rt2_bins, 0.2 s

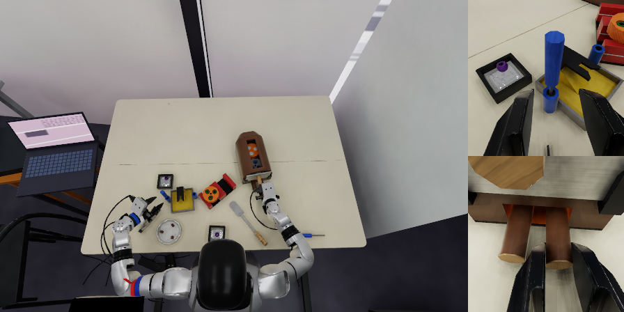R 376 -154 20, 83 21 -51, 25 -97 2, 20. L 287 287 102, 71 -56 -43, -61 -79 1, 37. Camera 29 -30 1069, 43 1 -90, 0 -100 0

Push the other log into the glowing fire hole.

0 128 128 128 128 128 128 235 128 128 128 128 128 128 139
